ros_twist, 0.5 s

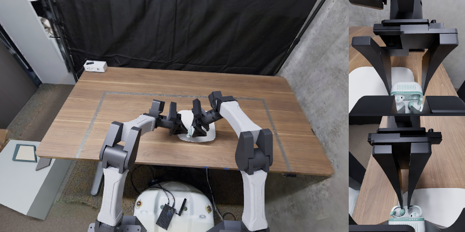R 447 -59 80, -4 74 -67, 100 2 -3, 58. L 444 -16 74, 2 -96 -28, -100 -2 2, 9. Camera -54 44 826, 62 0 -78, 4 -100 3

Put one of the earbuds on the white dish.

right_twist: {linear: {x: 0.001, y: 0.002, z: 0.001}, angular: {x: 0.00, y: 0.00, z: 0.00}}
right_gripper: {position: 0.018}
left_twist: {linear: {x: -0.032, y: -0.006, z: 0.026}, angular: {x: -0.01, y: -0.01, z: 0.00}}
left_gripper: {position: 0.023}
